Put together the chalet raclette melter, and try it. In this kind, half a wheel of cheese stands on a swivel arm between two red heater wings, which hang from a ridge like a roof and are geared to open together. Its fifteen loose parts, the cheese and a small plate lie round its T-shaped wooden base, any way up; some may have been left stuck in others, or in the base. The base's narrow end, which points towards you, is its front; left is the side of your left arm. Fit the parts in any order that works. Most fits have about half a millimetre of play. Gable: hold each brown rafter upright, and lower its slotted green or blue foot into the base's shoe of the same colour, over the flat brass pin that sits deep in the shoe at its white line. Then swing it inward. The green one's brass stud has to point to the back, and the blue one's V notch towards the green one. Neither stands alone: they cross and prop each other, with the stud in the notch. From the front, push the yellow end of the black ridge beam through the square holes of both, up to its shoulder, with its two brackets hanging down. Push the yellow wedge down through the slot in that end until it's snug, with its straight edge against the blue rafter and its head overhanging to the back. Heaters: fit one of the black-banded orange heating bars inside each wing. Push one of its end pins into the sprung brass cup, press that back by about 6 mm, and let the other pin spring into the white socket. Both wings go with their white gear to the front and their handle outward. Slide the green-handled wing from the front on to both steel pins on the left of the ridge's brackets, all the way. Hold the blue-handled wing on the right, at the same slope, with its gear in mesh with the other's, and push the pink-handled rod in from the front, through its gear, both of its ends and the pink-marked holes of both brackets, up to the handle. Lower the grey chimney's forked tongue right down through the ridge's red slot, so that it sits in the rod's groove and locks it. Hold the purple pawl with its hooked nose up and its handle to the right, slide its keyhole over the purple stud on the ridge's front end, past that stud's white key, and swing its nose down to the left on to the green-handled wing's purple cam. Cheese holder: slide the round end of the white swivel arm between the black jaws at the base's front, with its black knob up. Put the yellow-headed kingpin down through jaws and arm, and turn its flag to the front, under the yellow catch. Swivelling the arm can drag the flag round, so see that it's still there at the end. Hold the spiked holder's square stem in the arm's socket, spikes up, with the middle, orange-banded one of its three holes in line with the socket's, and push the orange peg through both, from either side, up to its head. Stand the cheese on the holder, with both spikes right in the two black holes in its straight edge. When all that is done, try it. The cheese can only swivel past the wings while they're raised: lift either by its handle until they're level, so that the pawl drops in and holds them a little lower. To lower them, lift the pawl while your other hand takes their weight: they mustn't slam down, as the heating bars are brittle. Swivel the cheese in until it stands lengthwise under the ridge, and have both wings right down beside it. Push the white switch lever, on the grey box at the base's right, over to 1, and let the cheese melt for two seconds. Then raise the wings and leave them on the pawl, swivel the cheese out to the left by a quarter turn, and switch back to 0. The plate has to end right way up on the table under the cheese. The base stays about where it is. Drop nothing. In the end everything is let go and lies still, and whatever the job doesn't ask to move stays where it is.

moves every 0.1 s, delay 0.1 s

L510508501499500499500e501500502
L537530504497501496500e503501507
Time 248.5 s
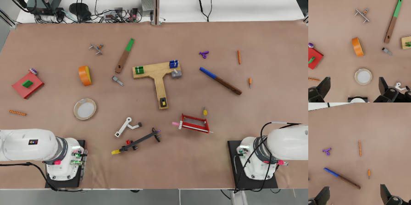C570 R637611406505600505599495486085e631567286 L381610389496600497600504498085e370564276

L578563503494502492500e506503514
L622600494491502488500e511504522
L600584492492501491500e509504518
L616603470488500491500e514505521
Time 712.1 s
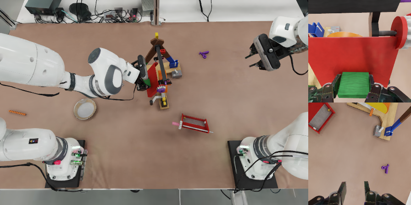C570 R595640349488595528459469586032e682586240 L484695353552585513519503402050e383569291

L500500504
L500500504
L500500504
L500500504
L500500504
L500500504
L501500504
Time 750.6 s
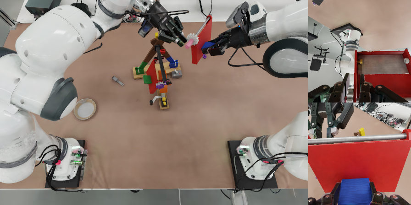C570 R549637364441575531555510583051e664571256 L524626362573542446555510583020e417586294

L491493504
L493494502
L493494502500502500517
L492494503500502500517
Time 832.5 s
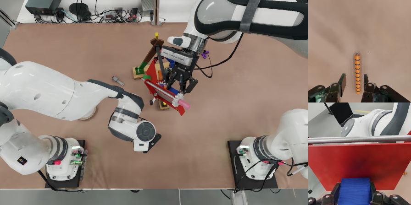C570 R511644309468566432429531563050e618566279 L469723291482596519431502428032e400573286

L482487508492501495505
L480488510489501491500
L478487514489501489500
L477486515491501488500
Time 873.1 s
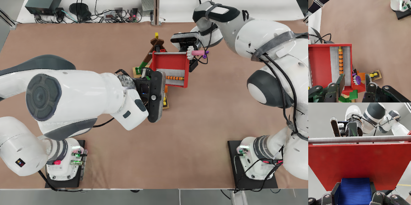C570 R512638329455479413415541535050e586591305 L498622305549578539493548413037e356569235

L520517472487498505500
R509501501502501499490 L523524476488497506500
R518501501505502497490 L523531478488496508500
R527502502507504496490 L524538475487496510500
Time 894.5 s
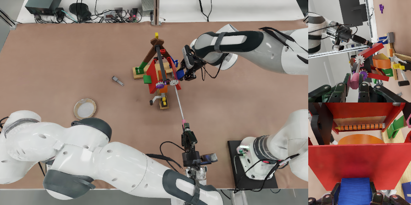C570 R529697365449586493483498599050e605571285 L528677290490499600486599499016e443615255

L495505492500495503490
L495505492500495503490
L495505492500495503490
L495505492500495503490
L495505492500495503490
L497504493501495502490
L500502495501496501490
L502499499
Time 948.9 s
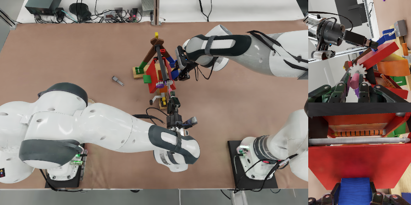C570 R522698366451587494482497598050e600573285 L514679331495499600480598500016e433597273

L492502508
L493500508
L493499509
L494497509
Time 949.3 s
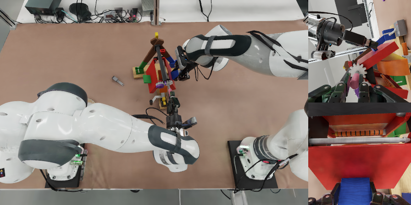C570 R521698365451587494482497598050e600573285 L514679330496499600480598500016e432596273

L495498510
L497498510
L498499510
L500499511
L501500511
L501501511
L501502511
L500504511
L499504511
L499505511
L498504511
L497502510
L497502510
L497502510
L497502510
L497502510
L497502510
L497502510
L497502510
L497502510
L497502510
L497502510
L497503509
R499501499 L497503507
R499502499 L498503506
R499502499 L498503505
R499502499 L498503503
R499502499 L498504502
R499502499 L498504500
R499502499 L498504499
R499502499 L498504498
R499502500 L499504496
L498504497
L498504497
R499501501 L498504497
R499501502 L498504497
R499501502 L498504497
R499501502 L498504498
R499501503 L499503498
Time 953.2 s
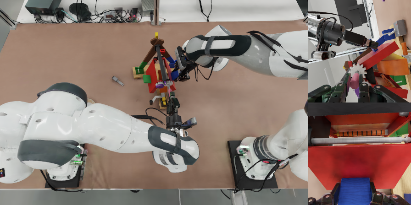C570 R521698365451587493482498598050e600573285 L514679330496499600480598500016e432596273

R499500503 L499503498
R500500504 L499503499
R500500504 L499503499
R500500504 L499503499
R500500504 L499503499
R500500504 L500503499
R500500504 L500503499
R500500505 L500503499
R500500505 L500502499
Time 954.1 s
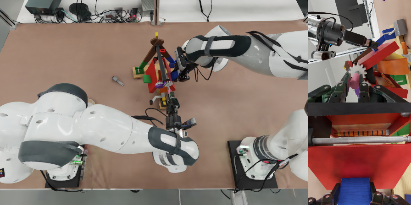C570 R521699364451587493481498598050e600573285 L514679330496498600479598501016e433597273

R500500505 L500502499
R500500505 L500502499
R500500505 L500502499
R500500504 L500502499
R500500504 L500502499
R500500504 L500502499
R500500504 L499502499
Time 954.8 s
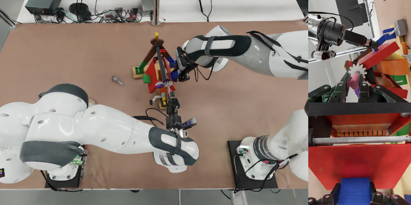C570 R521699364451587493481498598050e600573285 L514679330496498600480598501016e433597273

R500500504 L499502499
R500500504 L499502499
R500500504 L499502499
R500500504 L499502499
R500500504 L499502499
R500500504 L499502499
R500500504 L499502500
R500500504 L498502502
R500500503 L498502504499501500490
R500500503 L498502505
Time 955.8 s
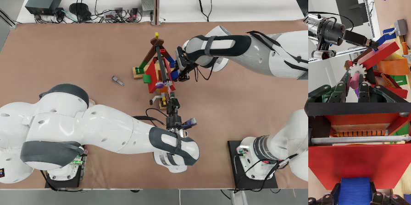C570 R521699365451587493482497598050e600573285 L514679330495498600480598501016e433597273

R500500502 L497502507
L497502508
L497502509
L496502510
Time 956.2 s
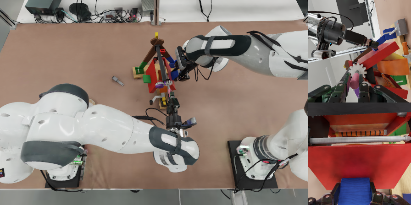C570 R521698365451587494482497598050e600573285 L514679330495498600480598501016e433597273

L496501511
L496501512
L495501514
L495501516
L495501518
L495501519
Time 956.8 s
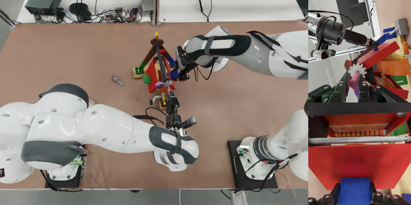C570 R521698365451587494482497598050e600573285 L513679331495497600480598501016e433597273

L495501519
L495500520
L495500521
L495500522498502500490
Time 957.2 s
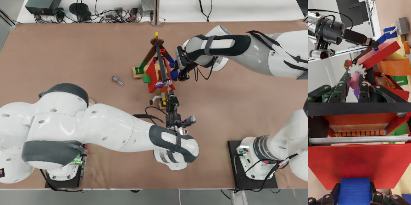C570 R521699365451587494482497598050e599573285 L513680333494497600480598502016e433597273

L495500522498502500490
L495500522498503500490
L495500523498503500490
L495499523498503500490
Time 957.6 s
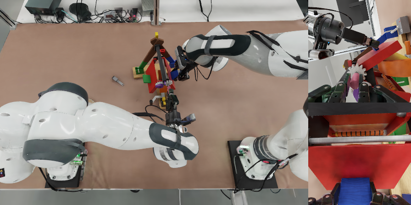C570 R521698366451587494482497598050e599573285 L513680335494497600480598502016e433597274

L495499522498503500490
R500501498 L495500522498503500490
R500501498 L495500521498503500490
L496499517498503500490
L496499514498503500490
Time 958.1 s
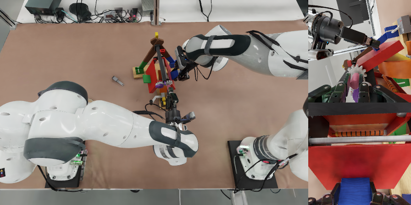C570 R521698366451587494482497598050e599573285 L512680337493497600481598502016e433597275

L496499513498503500490
L496499512498503501490
L496499512498503501490
R500501499500500499522 L496499512498503501490
R500501499500500499522 L496499512498503501490
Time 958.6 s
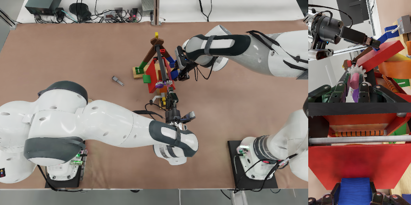C570 R521698366451587494482497598050e599573285 L512680337493497600481598502016e433597275

R500501499500500499522 L496499512498503501490
R500500499500500499517 L497499512498503501490
R500500499500501500506 L497499508498503500490
L498500507498503500490
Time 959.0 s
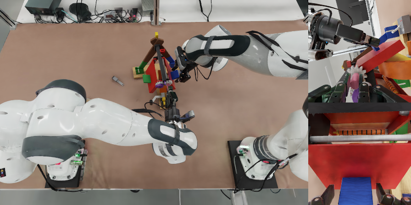C570 R521699365452587493481497598072e599573285 L512679339494498600481598501016e432596276

L498500507
L498500507
L498500507
L498500507
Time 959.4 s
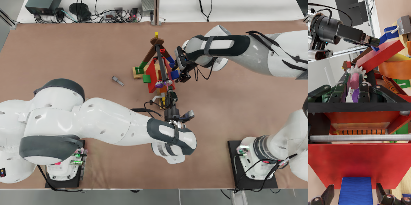C570 R521699365452587493481497598073e599573285 L512679339495498600481598501016e432596276

L498500507
L498500507
R502493501 L498500507
R505488502 L498500507
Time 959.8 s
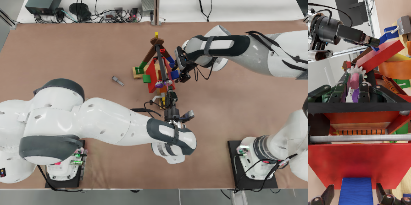C570 R521699365452587493482497598073e599573285 L512679339495498600481598501016e431596276

R510480502 L498500507
R514473502 L498500507
R513471500 L498500507
R513472497 L498500507
